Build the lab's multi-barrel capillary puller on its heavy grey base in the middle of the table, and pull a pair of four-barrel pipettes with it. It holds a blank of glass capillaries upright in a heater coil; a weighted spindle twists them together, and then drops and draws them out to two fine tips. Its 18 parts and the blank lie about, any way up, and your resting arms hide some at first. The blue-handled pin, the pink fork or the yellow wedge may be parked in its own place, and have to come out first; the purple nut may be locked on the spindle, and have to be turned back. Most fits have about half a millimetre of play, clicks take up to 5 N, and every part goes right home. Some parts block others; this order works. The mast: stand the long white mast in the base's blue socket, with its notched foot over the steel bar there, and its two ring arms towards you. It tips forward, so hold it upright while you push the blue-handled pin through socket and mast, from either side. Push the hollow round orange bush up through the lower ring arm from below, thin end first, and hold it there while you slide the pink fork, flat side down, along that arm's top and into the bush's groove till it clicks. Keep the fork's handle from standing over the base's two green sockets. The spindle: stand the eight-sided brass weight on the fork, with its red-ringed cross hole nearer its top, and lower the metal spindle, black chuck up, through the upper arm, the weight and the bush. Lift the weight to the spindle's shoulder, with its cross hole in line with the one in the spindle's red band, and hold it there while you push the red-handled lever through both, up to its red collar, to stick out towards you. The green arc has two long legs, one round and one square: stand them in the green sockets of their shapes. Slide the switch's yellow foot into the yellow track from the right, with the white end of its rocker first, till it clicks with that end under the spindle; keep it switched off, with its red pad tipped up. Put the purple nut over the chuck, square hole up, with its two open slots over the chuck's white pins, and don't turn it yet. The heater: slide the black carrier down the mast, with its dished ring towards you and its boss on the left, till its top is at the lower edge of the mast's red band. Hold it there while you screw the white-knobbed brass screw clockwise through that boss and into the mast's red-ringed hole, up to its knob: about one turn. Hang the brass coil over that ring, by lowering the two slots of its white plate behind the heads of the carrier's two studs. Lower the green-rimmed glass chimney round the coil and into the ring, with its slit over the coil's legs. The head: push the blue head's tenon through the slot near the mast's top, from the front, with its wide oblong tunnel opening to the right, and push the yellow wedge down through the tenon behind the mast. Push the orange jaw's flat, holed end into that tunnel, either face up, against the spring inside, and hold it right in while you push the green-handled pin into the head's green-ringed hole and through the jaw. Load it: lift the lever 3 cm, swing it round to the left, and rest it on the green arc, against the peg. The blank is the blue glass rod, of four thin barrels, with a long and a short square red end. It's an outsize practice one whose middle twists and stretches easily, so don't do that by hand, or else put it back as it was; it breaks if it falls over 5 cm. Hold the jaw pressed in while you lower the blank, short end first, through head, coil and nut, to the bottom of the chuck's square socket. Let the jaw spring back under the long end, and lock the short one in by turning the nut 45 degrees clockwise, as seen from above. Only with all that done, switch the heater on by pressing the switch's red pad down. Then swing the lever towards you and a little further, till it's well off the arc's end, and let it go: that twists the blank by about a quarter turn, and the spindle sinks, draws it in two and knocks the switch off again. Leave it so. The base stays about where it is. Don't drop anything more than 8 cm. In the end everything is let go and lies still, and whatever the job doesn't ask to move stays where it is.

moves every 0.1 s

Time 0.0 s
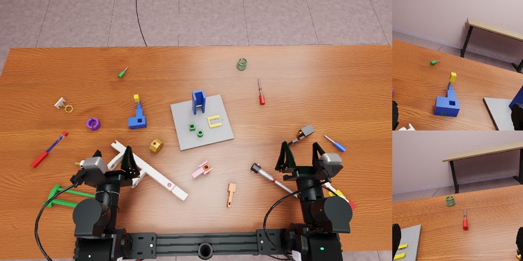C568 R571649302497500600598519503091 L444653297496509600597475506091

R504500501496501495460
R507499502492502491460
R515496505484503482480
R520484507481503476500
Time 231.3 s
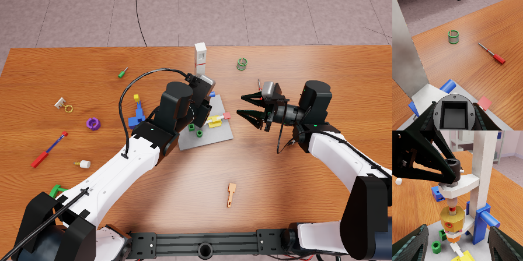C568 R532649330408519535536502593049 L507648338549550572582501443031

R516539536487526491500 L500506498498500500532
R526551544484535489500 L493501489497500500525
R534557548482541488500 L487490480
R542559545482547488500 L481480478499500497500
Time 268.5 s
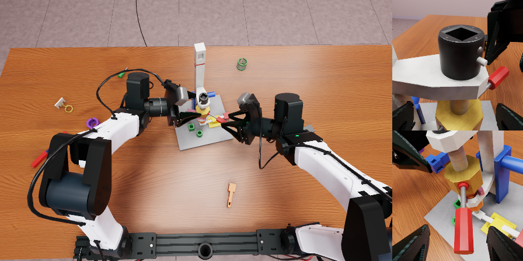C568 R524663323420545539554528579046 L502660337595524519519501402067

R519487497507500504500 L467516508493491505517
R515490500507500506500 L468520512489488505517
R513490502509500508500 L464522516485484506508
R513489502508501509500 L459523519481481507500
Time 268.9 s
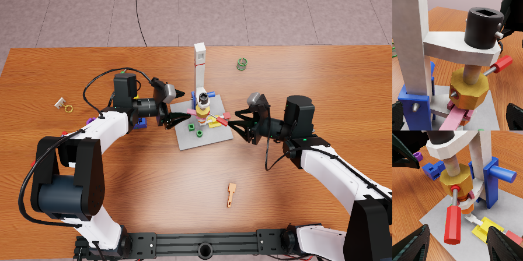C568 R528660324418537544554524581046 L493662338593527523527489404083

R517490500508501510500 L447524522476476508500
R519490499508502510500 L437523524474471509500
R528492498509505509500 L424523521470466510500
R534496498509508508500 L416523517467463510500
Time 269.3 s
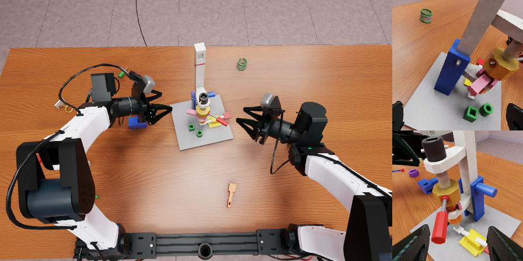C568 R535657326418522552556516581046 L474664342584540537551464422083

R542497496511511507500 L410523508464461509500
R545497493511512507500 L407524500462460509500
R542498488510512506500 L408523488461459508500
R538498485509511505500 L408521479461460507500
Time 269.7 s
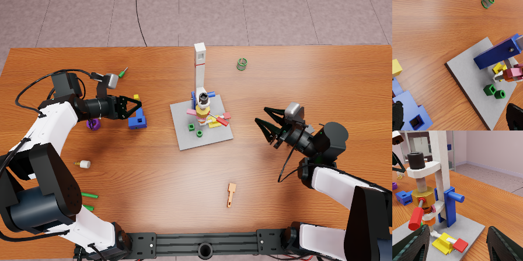C568 R549654324425506566566503575046 L447666340567559546574442467083

R529499485506508504500 L412521467461460506500
R523500486503506503500 L414522460460460505500
R513500491501504502500 L421531451458461505500
R508499495 L425539445457462504500
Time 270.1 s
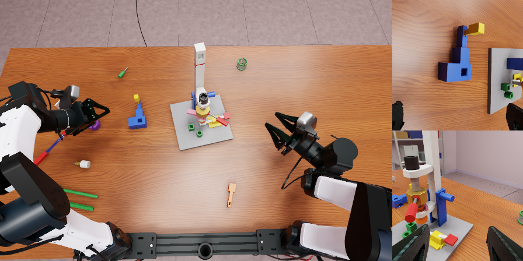C568 R554654321429501571571501571046 L422668327549575543575438522083

R505498497 L431545436455463503500
R505498498 L436549429453463501500
R505498498 L444549420451464499500
R505497498 L450547414450465497500
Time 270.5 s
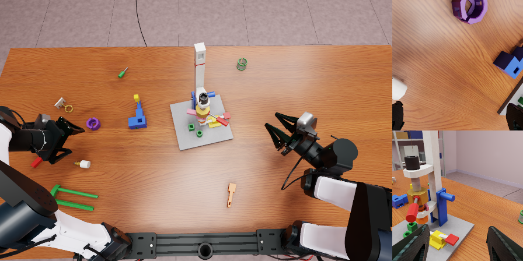C568 R554654321429501571571502571046 L405676307540588527554454571083

R505498499 L458539410450468497500
R505498499 L464533409451470496500
R505498499 L474528415455475496500
R505498499 L481525421458479496500
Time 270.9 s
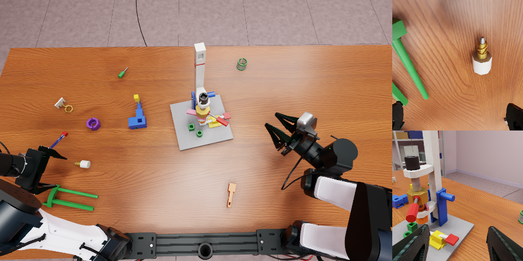C568 R555654321430501571571502570046 L395680284541591504522485596083

R505498499 L491529440468488497500
R504498499 L498533455475494498500
R502499499 L503529467482499497500
R501498499 L508525471484501495500
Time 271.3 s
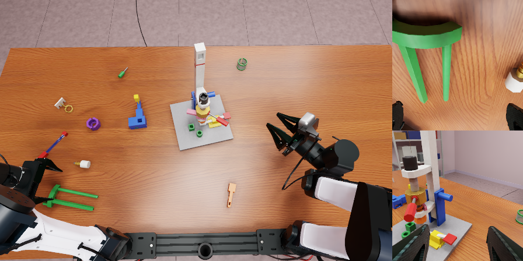C568 R556654321430501572572502570046 L393684276541591497512498599083

R501498499 L507520474486502495500
R501498499 L506519475487502495500
R500498499 L507519476487503495500
R500498499 L507519476487503495500
R500498499 L507519476488503495500
R500498499 L507519476488503495500
R501498500 L507519476488503495500
R501497500 L507518477488503495500
R501497500 L507518476488503495500
R501497500 L507518476488503495500
R501497500 L507518477488503495500
R501497500 L507518477488503495500
R500497500 L507518476488503495500
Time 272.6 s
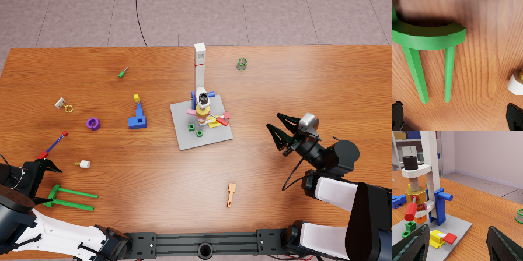C568 R556653320430501572572502570046 L393684276541591496511499599083

R500498500 L507518476488503495500
L507518477488503495500
L507518477488503495500
L507518476488503495500
L507518476488503495500
L507518476488503495500
L507518476488503495500
L507518476488503495500
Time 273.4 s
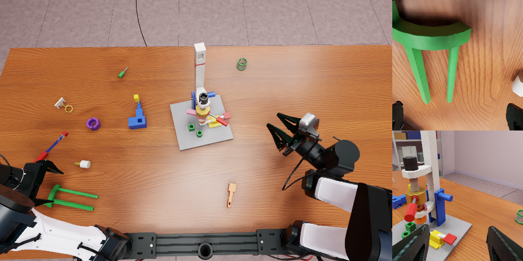C568 R556653320430501572572501570046 L393686274542590493511502599083

L505515480489503496500
L502509486492503498500
L501503492496502500500
L501501494497502500500
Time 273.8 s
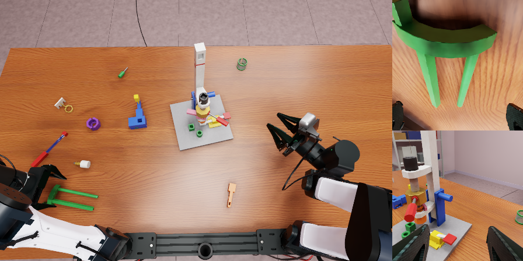C568 R556653320430501572572501570046 L394688271544589488513507599083

L501501495
L500501495
L500500496
L505510493497503499500
L509519491496505499500
L511527489495505499500
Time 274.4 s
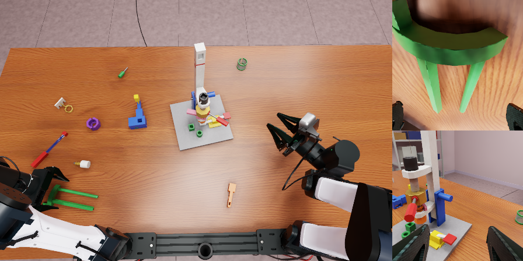C568 R556653320430501572572501570046 L395692270544589486513509599083

L512529490495505499500
L509519492496504499500
L506509495497504499500
L502502498498504500500
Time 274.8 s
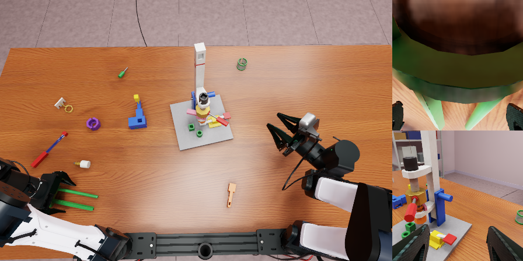C568 R556653320430501572572501570046 L398698268545588484514511598083

L501502499499504500500
L501502499499503500500
L501502499499503500500
L502502499499503500500
L502502499499503500500
L502502499499503500500
L502501499499503500500
L502501499499503500500
L501501499499503500500
L501501499499503500500
L501501499499503500500
L501501499499503500500
L501501499498503500500
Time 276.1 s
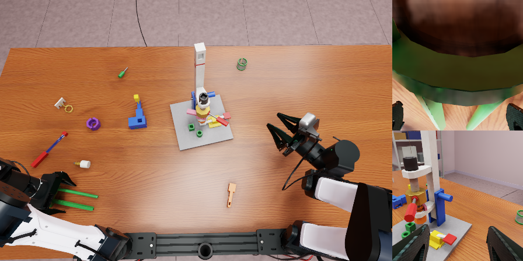C568 R556653320430501572572501570046 L398698268545588483515511598083

hold
hold
hold
hold
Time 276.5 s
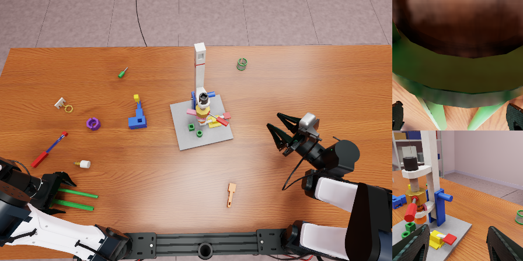C568 R556653320430501572572501570046 L398698267544588482516512598083

hold
hold
L501500500500501500460
L501500501500501500460
L501500500500501500460
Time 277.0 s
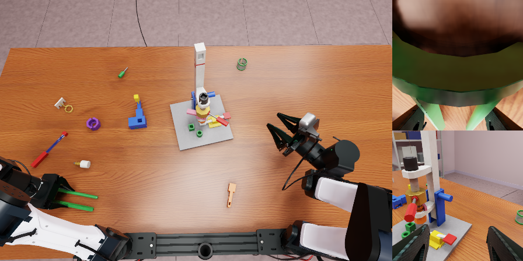C568 R556653320430501572572501570046 L398698267544588482516512598050

L501500500500501500460
L501500500500501500460
L501500500500501500460
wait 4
L500489500
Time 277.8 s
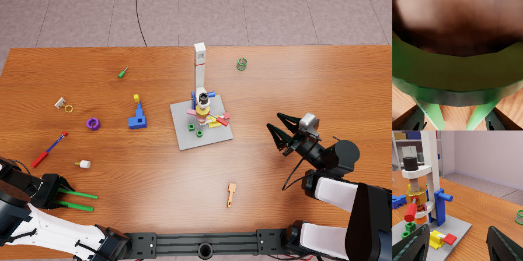C568 R556653320430501572572501570046 L398698267544588482517512598049

L500479500
L499468506501502503490
L492461516505503509490
L488461538512507519490
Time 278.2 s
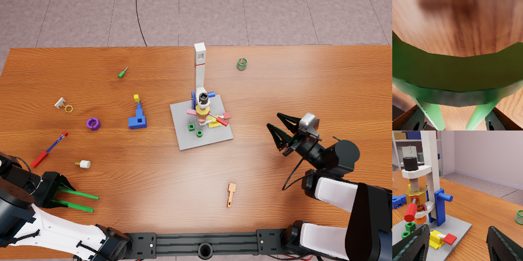C568 R556653320430501572572501570046 L400691269544587479522512597049

L490466555516511526490
L499466570521513529490
L508463575524514528490
L520457573527512525490
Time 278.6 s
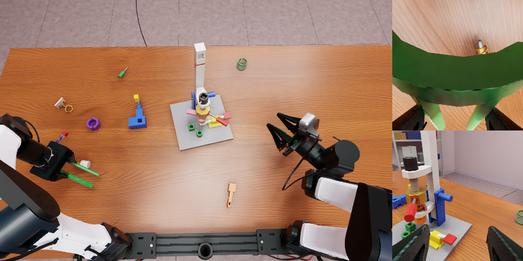C568 R556653320430501572572501570046 L402682292512599496541499591049

L529455569528512521490
L539452561528511517490
L544451556529512513490
L552463548527518509490
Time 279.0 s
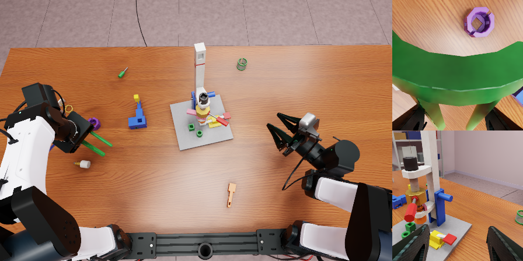C568 R556653320430501572572501570046 L415669315495596528561481577049

L556475542525525507490
L565490532521533507490
L570496526520539507490
L576495518520543508490
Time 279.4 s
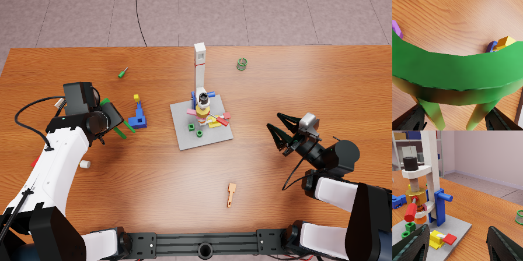C568 R556653320430501572572501570046 L437669328501586552585472544049

L578492512522545508490
L580489503523545509490
L580487497524545509490
L575486489523542508490
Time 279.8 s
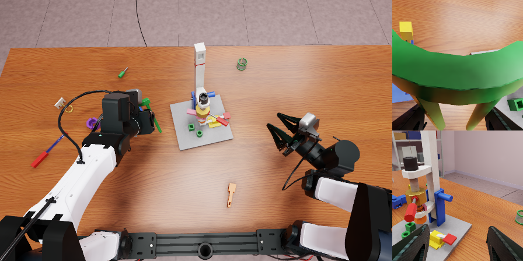C568 R556653320430501572572501570046 L463669331522572566597477493049

L569485485523540507490
L563485480523536506490
L559484477523534506490
L550485478520529504490
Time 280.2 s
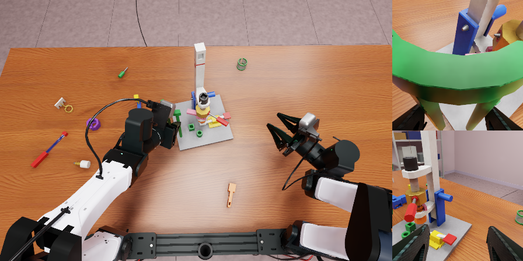C568 R556653320430501572572501570046 L484668325543559568588490453049

L542484482517524503490
L534487497512516502490
L530489510509510500490
L525493520505506499490
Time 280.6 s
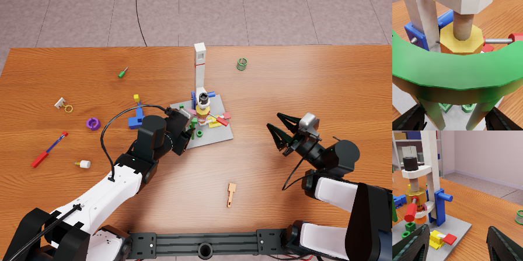C568 R556653320430501572572501570046 L495669323553554565579498439049

L523490526504503498490
L516481523506501497490
L510478517506501497490
L505479512505500497490
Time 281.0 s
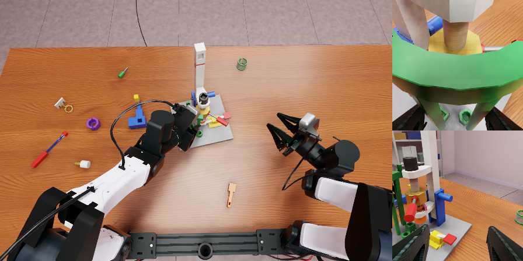C568 R556653320430501572572501570046 L499670327554554565578498437049

L505480512505500497490
L504481511505500497490
L504481511505500497490
L504481510505500497490
L504481510504500497490
L504481510504500497490
L504481510505500497490
L504481510505500497490
L504481510504500497490
L504481510504500497490
L504481510505500497490
L504481510505500497490
L504481510504500497490
L504481510504500497490
L504481510504500497490
L504481510505500497490
L504481510504500497490
L504481510504500497490
L504481510504500497490
L505481510505500497490
L504481510505500497490
L504481510504500497490
L506472515506501496490
L509462519509501494490
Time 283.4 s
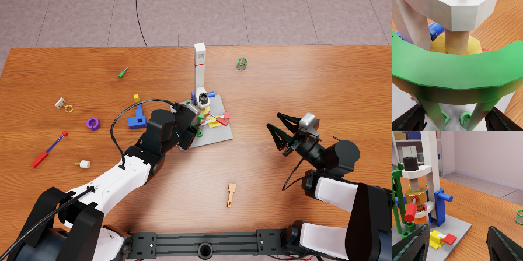C568 R556653320430501572572501570046 L499669328554553565578499437049

L506474513506501496490
L502491504502500498490
L501494502
L501494502
L501494502
L501494502
L501494502
L501494502
L501495502
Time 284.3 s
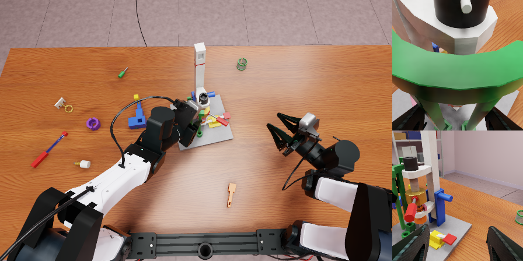C568 R556653320430501572572501570047 L500667329554551566578499437049

L501495502
L500496502
L500496501
L500496501
L500496501
L500496501
L500496501
L500496501
L501496501
L501496501
L501496501
L501496501
L501496501
L501496501
L501496501
L501497501
L501497501
L501497501
L500501502
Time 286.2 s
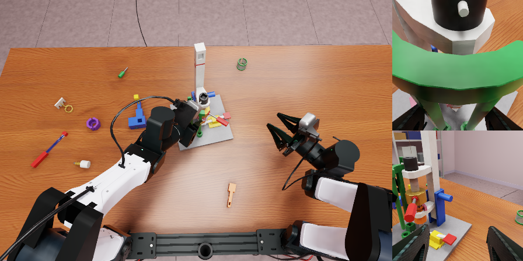C568 R556653320430501572572501570047 L500666329555551566577499437049

L500505502
L500510500
L499517498
L498521496496500502490
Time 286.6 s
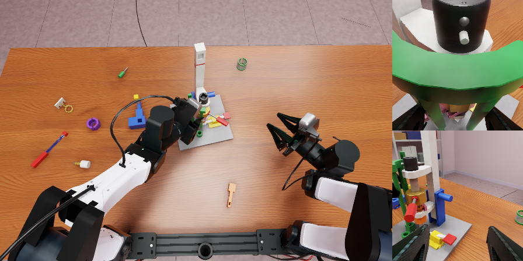C568 R556653320430501572572501570047 L501664331556547569577500437049

L497523495495500502490
L497520495495500502490
L497519495495500502490
L497517495496500502490
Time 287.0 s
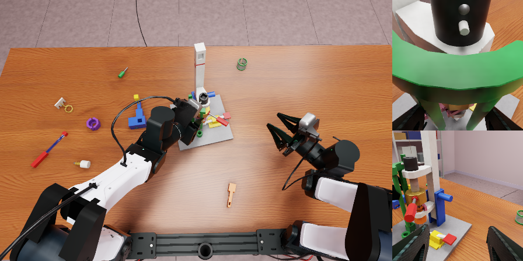C568 R556653320430501572572501570047 L501665331556547568577500436049

L497517495496500502490
L497518495496500502490
L497518495496500502490
L497518495495500502490
L497518495495500502490
L497517495495500502490
L497517495495500502490
L496517495496499502490
L496517495496499502490
L496517495495499502490
L496517496496499502490
L496516496496499502490
L496517496496499502490
L496517496496499502490
L496517496496499503490
L496517495496500503490
L496517496496499502490
L496517496496499502490
L496517496496499503490
L496517495496499503490
L496517496496499503490
L496517496496499503490
L496517496496499503490
L496518495496499503490
L495518495496499503490
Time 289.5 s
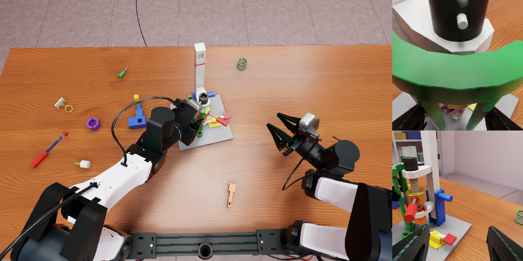C568 R556653320430501572572501570047 L501666330556547568577499436049

L495516496496499503490
L496513498497499502490
L497512498497499502490
L497512497497499502490
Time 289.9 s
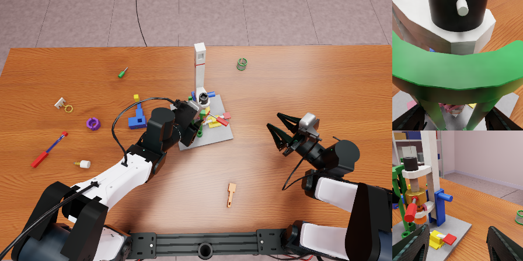C568 R556653320430501572572501570047 L501667330556548567577499436049

L497511497497499502490
L497511497497499502490
L497511498497499502490
L496511498497499502490
L496511498497499502490
L497511497498499502490
L497511497497499502490
L497511497497499502490
L497511498498499502490
L497511498497499502490
L496511498497499502490
L496511498498499502490
L497511497498499502490
L497511497497499502490
L497511498497499502490
L497510498498499502490
L497510498498499502490
L497511498497499502490
L496511498497499502490
L496511498498499502490
L496512497497499503490
L495514496496499504490
L495516496496499503490
L495515497497499503490
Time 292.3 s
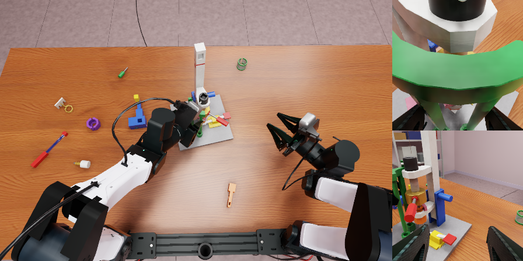C568 R556653320430501572572501570047 L501668329556550566577499436049

L496516497497499503490
L496516498498499502490
L496516498498499502490
L496516497498499502490
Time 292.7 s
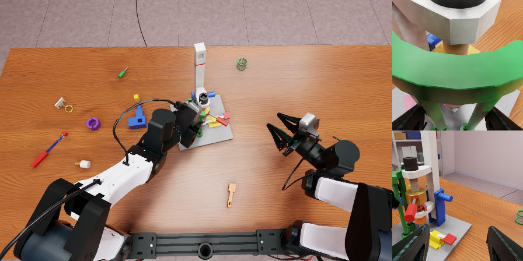C568 R556653320430501572572501570047 L501670329556550566577499436049

L495517497497499503490
L495518497497499503490
L495519497497499503490
L495521496497499503490
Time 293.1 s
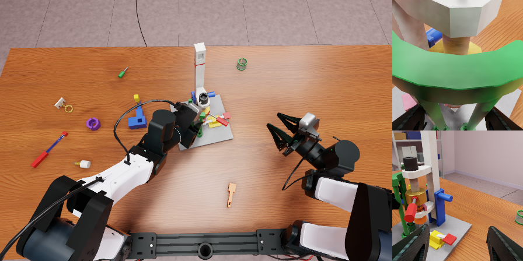C568 R556653320430501572572501570047 L501671330556550566577499436049

L494523495496499503490
L494525494495499504490
L493528493494499504490
L493529493494499504490
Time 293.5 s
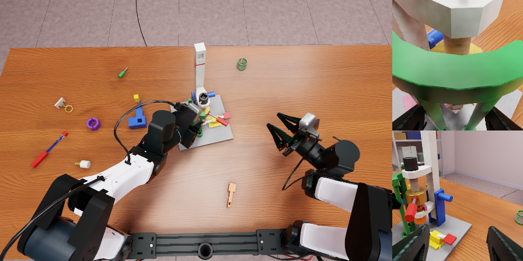C568 R556653320430501572572501570047 L501671330556548567577499436049

L493532492493499504490
L500500500500500500490
hold
hold
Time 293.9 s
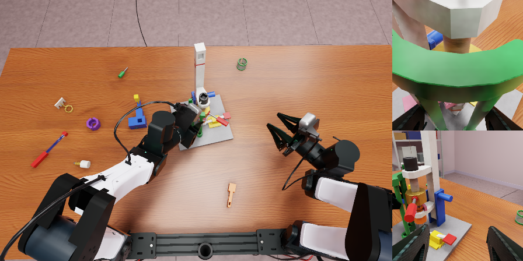C568 R556653320430501572572501570047 L501671330556547568577499436049

hold
hold
L500500500
L500500500500500500490
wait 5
L499493500502499500490
L498487501503499499490
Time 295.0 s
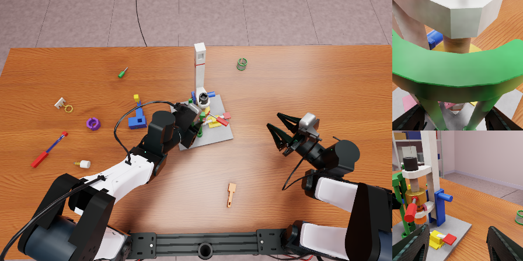C568 R556653320430501572572501570047 L501671330556548568577499436049

L497489500502499500490
L496492499501498501490
L497497499500499501490
L497498500500499501490
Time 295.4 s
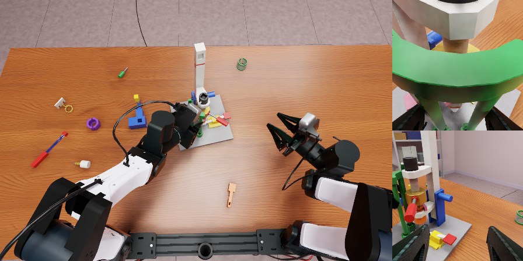C568 R556653320430501572572501570047 L501670329556549567577499436049

L497502500499499501490
L498505501
L498507501499499501490
L498512500497499502490
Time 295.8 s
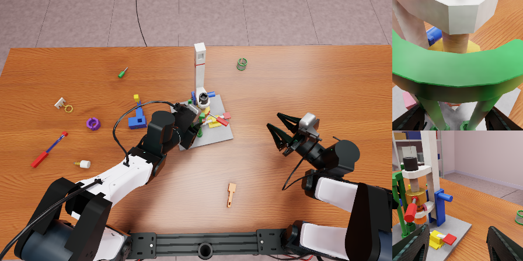C568 R556653320430501572572501570047 L500671329556550567577499436049

L498514499497499502490
L498513500498499502490
L498513499498499502490
L498512499497499502490
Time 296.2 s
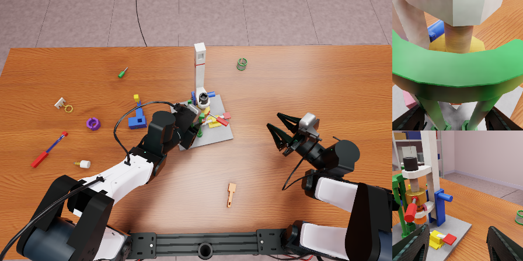C568 R556653320430501572572501570047 L500672329555550567578499437049

L498510498
L498510498
L498510498
L498510498
L498510498
L498510498
L498509498
L498509498
L498508498
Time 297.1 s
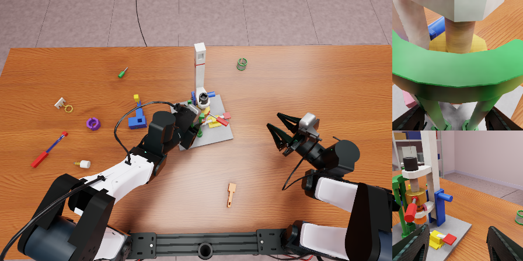C568 R556653320430501572572501570047 L500672329555550567578499437049

L498507498
L498507498
L498506498
L498506498
L499506498
L499506498
L499506498
L498506498
L498506498
L498506498
L499506498
L499506498
L499505498
L498505498
L499505500500500500490
L499504501
L500506500
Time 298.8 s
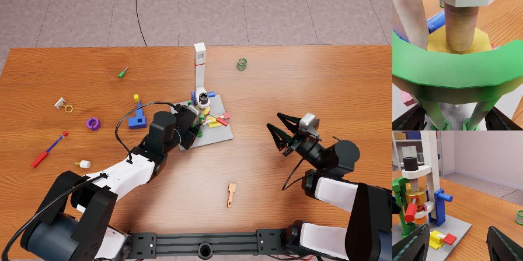C568 R556653320430501572572501570047 L500674329554551566578499437049

L500505499
L500507498
L499508498
L498509497
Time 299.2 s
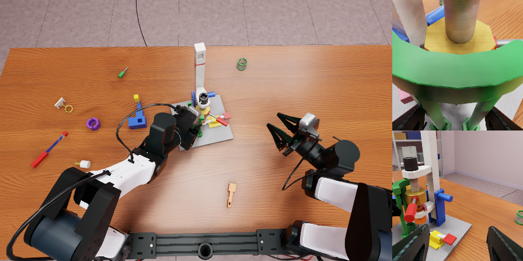C568 R556653320430501572572501570047 L500676329555551567578499437049

L498511496499500501490
L498513495
L498514495497500501490
L499509497498500501490
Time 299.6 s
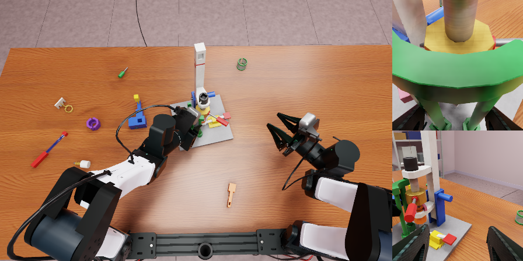C568 R556653320430501572572501570047 L500676329555550567578499437049

L499504499499500501490
L499504499
L499504499
L500504499
L499504499
L499504499
L499504499
L499504499
L499504499
L500504499
L500504499
L499504499
L499504499
L499504499
L499504499
L499504499
L499504499
L499504499
L499504499
L499504499
L502491504503500498490
L505478508507501497490
L505479508506501497514
L505480508506501497512
